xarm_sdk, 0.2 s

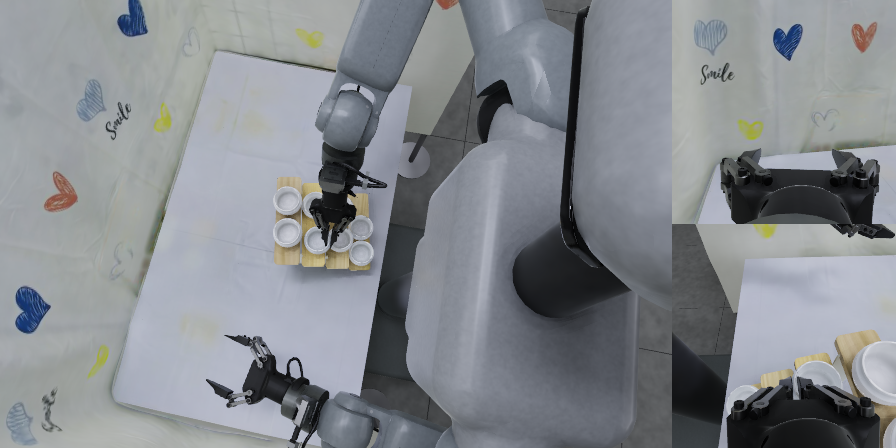R 239 -59 180, -1 56 -83, 100 1 0, 9. L 408 209 214, 94 -15 -30, -16 -99 -2, 89. Camera 198 60 1029, 4 -19 -98, -98 -19 0
right.set_servo_cartesian([238.6, -59.5, 179.9, -179.7, -34.3, 90.5])
right.set_gripper_position(85)
left.set_servo_cartesian([408.3, 209.1, 213.7, -176.6, -72.4, -12.6])
left.set_gripper_position(850)

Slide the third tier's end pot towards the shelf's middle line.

right.set_servo_cartesian([242.8, -65.1, 179.6, -180.1, -34.4, 90.6])
right.set_gripper_position(0)
